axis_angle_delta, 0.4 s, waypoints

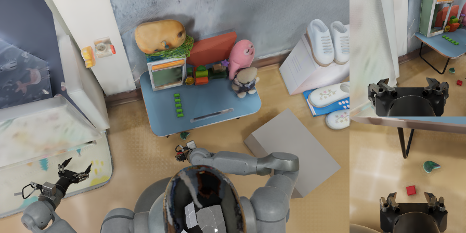R 340 -17 115, 30 23 -93, 37 -92 -11, 73. L 296 455 390, 74 -30 -60, -38 -93 0, 97. Camera 50 41 1545, 34 -2 -94, -10 -99 -1

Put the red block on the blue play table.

right position: 0.0 0.0 -2.1; rotation: -0.68 0.46 0.58 1.0; gripper: 7.4
